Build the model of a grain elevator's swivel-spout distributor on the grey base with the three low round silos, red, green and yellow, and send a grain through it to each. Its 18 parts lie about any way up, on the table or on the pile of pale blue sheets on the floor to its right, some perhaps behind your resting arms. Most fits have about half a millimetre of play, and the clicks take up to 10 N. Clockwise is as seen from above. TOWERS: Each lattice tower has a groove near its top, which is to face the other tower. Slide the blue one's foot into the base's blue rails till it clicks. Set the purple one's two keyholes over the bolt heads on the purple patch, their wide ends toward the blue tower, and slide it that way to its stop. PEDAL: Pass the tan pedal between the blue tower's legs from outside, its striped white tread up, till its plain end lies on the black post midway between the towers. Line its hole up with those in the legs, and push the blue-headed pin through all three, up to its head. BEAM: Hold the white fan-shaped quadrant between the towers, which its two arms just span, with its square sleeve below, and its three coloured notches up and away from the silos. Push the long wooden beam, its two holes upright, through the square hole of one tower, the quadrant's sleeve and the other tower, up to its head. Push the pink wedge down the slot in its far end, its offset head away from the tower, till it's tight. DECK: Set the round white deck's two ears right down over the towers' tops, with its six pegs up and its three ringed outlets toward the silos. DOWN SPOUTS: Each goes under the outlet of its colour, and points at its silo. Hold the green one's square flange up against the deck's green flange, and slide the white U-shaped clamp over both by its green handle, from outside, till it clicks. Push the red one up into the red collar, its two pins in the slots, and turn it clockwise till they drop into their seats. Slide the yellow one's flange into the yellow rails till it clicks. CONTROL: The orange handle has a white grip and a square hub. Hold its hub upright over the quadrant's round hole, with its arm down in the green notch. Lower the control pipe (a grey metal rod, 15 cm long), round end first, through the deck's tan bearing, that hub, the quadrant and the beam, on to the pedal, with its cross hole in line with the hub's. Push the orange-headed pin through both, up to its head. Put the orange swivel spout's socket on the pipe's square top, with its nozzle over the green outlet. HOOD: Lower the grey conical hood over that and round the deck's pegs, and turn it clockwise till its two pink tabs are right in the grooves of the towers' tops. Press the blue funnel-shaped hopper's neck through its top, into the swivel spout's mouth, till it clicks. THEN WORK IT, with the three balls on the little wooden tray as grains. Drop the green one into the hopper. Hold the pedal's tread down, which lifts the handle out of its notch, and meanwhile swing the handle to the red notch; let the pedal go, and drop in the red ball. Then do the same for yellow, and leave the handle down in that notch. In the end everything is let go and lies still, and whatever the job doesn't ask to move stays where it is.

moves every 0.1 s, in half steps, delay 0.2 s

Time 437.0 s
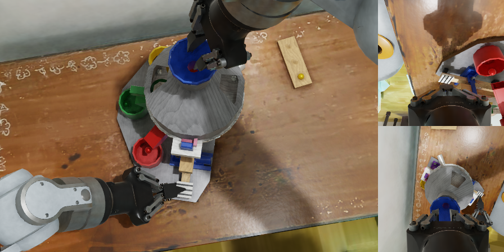C577 R497642305469595503533514406023e582552241 L493703268567572516477500597000e370624206

hold
hold
hold
hold
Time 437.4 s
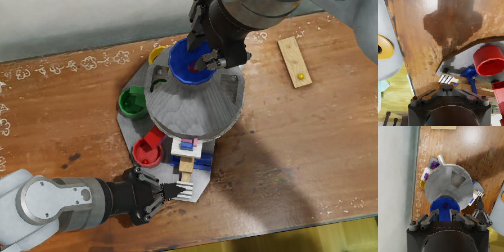C577 R497642305470595503533514406023e582551241 L493703268567572516477500597000e370624206

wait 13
R508472498
R514442497498498502500
R535448516492494504508
R556474533484488505508
R552496536486492503506
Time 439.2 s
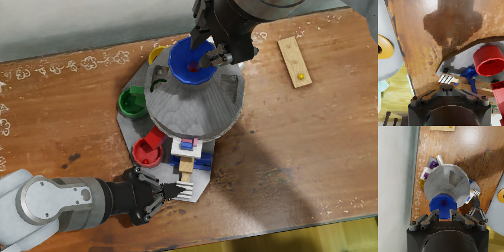C577 R499636304469595501535512407024e582550240 L493703268567572516477500597000e370624206

R534528538492496500500
R520552537496494498500e469526528
R524568541494494498500e464532534
R517546527
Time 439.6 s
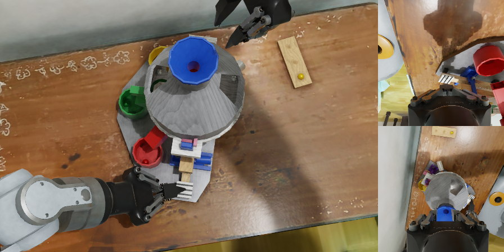C577 R507636311468594492541506409031e580554243 L493703268567572516477500597000e370624206

R519548523496498498500
R517558523498494498500
R521574529496494498500
R515550517
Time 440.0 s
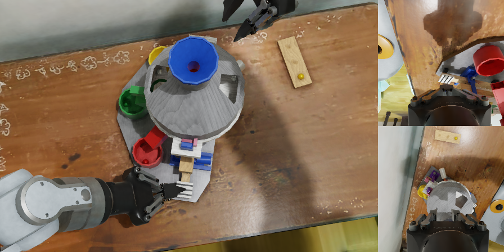C577 R510645317469594488545504411031e575559248 L493703268567572516477500597000e370624206

R517552515498496498500
R519560519500494498500
R523576519498494498500
R515552511
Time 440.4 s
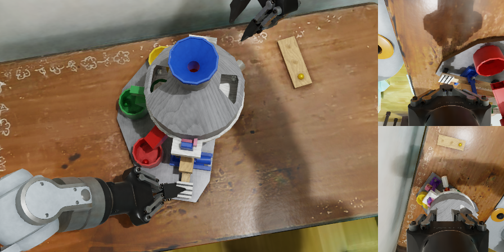C577 R513655321471595486549503413031e572566251 L493703268567572516477500597000e370624206

R516552509498498498500e481526513
R519562513500494498500e479532515
R527578515498494496500
R518554509
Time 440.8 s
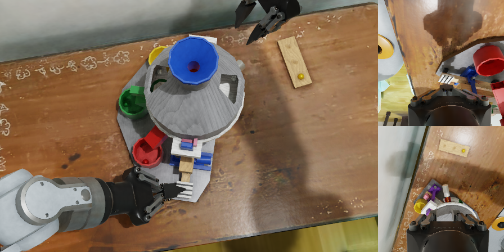C577 R517666324472595485552502415031e570573254 L493703268567572516477500597000e370624206

R514552503498498498500
R514554501
R512560499500496498500
R510548500
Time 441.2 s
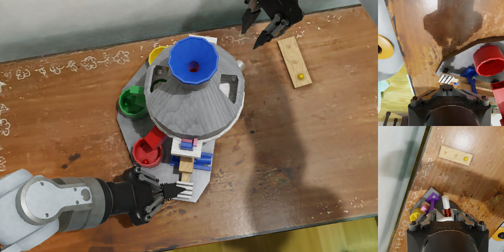C577 R520676326474595484554500416031e567579257 L493703268567572516477500597000e370624206

R500536496
R496530494
R494526490
R494524490
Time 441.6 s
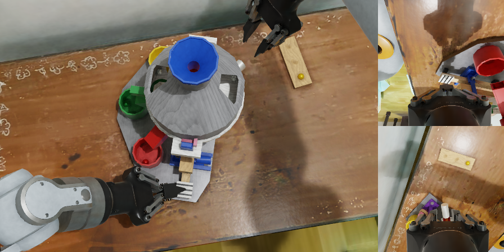C577 R521684326475595484556500417031e566584257 L493703268567572516477500597000e370624206

R494522490
R494520492
R494520492
R494520492
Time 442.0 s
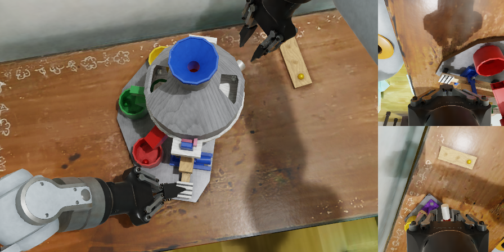C577 R520687325475595484555500417031e566585258 L493703268567572516477500597000e370624206

R496516492
R498510494
R500506496
R500506496
